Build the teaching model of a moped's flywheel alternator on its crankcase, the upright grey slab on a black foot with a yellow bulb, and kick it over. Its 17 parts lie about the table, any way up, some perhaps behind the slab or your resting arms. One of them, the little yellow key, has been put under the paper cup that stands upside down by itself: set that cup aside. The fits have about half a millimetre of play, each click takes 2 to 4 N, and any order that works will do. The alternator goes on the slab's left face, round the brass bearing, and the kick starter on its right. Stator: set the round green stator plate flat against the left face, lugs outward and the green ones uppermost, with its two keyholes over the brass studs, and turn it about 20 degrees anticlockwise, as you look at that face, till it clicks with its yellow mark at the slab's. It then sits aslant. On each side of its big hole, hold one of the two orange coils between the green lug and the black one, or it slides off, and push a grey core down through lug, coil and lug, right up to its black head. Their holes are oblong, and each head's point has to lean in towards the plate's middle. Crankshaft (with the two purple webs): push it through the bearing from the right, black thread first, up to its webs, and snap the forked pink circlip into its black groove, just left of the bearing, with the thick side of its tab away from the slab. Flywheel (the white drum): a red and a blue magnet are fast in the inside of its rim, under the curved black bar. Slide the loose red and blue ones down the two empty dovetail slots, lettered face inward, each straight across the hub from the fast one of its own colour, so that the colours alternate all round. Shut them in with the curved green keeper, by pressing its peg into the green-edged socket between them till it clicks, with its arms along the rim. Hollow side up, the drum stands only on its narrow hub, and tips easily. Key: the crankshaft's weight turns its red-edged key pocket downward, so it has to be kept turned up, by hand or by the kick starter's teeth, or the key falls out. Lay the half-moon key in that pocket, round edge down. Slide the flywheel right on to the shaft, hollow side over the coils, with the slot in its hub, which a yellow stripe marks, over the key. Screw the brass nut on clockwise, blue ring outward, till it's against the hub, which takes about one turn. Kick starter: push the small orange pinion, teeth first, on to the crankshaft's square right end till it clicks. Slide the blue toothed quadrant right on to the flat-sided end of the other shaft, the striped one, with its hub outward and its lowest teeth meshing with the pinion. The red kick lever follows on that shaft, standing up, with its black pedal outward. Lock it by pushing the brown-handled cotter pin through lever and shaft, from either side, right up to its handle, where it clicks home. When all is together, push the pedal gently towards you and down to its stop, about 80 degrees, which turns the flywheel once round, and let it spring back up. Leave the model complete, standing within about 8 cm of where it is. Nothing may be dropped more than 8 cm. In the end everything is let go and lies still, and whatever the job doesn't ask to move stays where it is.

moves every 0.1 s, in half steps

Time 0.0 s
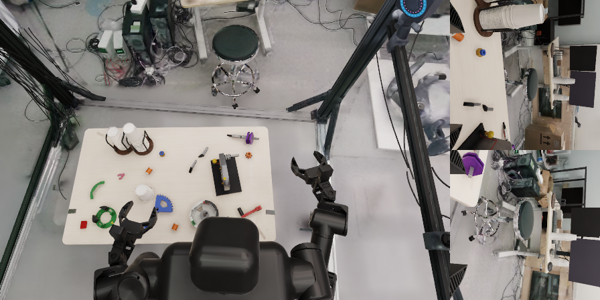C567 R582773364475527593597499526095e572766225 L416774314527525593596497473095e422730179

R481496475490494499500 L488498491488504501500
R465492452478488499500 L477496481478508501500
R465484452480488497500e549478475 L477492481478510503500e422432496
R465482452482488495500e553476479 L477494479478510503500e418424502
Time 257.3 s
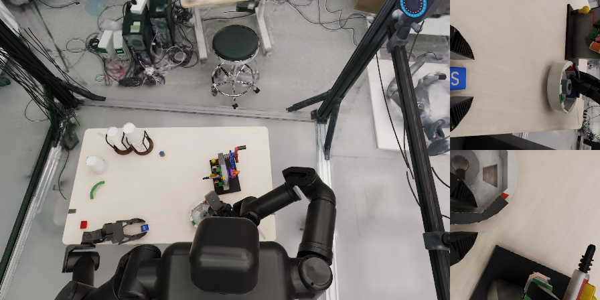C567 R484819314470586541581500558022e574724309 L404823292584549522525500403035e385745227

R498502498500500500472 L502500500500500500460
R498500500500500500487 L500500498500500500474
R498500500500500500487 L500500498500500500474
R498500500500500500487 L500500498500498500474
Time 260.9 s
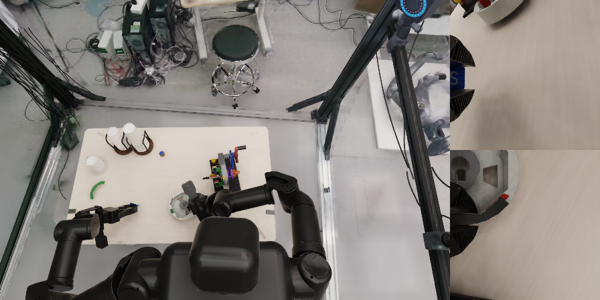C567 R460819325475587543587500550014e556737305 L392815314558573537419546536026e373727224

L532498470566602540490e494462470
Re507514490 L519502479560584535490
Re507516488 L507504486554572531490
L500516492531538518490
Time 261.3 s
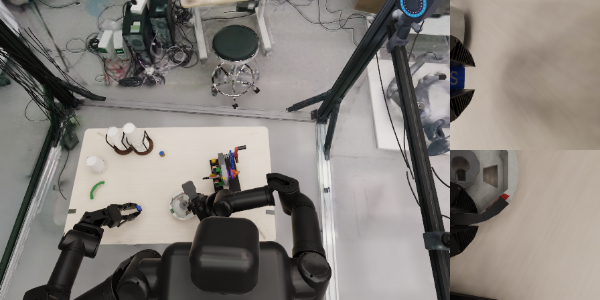C567 R461819325475587543587500550014e556739304 L396815311560573533450502587026e373723220

L498524494508510504490
L498522500e493498518
L498512504e493494516
L498510500
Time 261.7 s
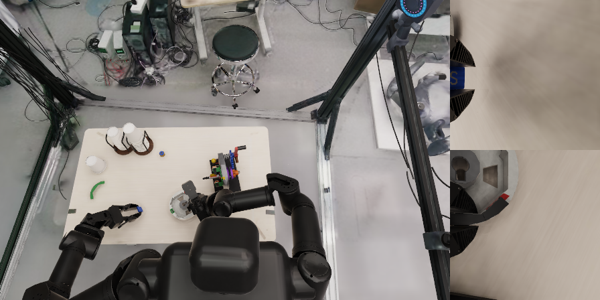C567 R460819325475587543587500550014e556739304 L396818310560573533452500588026e372723222

Re505514490 L498514500
Re505516488 L498516502
L498516502
L498510502
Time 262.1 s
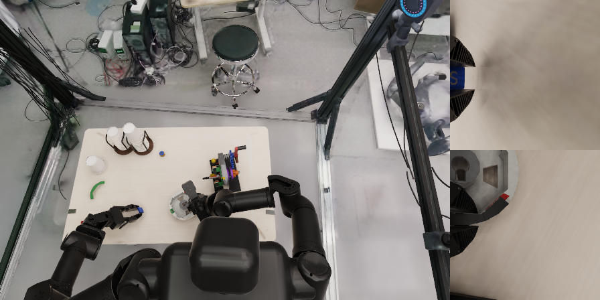C567 R460819325475587543587500550014e557741302 L396821310560573533452500588026e372724223

L498504502
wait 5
L500502500
L500506500
L500508500498500498490
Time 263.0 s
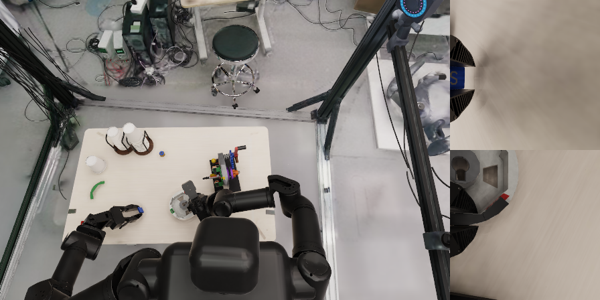C567 R460819325475587543587500550014e557741302 L395822310560573533452500588027e373725224

L500506502
L500506502
L502506500500500496490
L500504498
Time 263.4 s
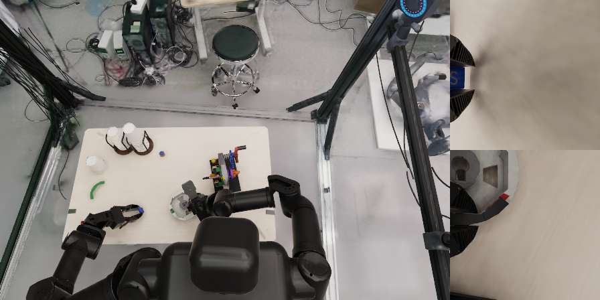C567 R460819325475587543587500550014e557741302 L395823311562572532452501588027e373726225

hold
hold
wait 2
L500502498500500500516
L500502498500500500516
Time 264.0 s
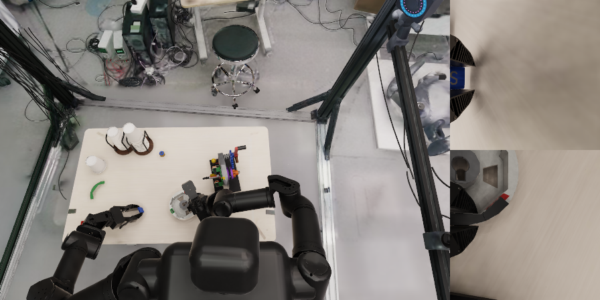C567 R460819325475587543587500550014e557741302 L395823311562571533452501588031e373727225

L500502500500500500514
L500500500500500502507
hold
hold
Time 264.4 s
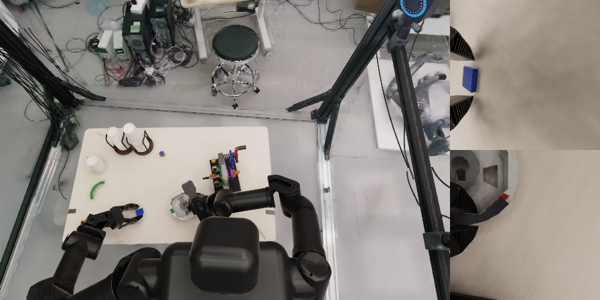C567 R460819325475587543587500550014e557741302 L395823310561572533452501588041e373726225

hold
hold
L490488497
L480476491
L473468486500494500500
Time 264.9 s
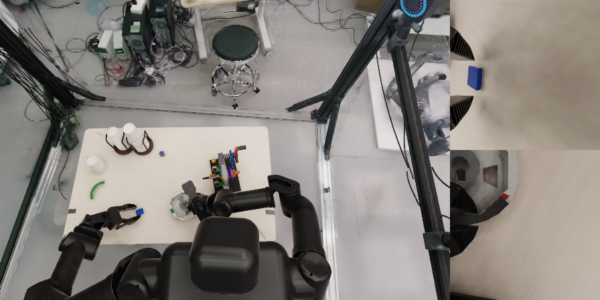C567 R460819325475587543587500550014e557741302 L393820310561572533451501587042e373725223

L473468486500488500500
L479476489500474498518
L486484493500466498518
L490490493500462500514
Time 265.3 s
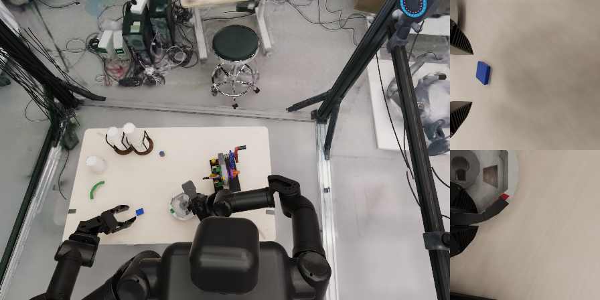C567 R460819325475587543587500550014e557741302 L388816308553572544435501576056e375722214

L488488497500462500505e517484453
L486488495500462500500e518484457
L482490493500460500500
L480492493500460498500
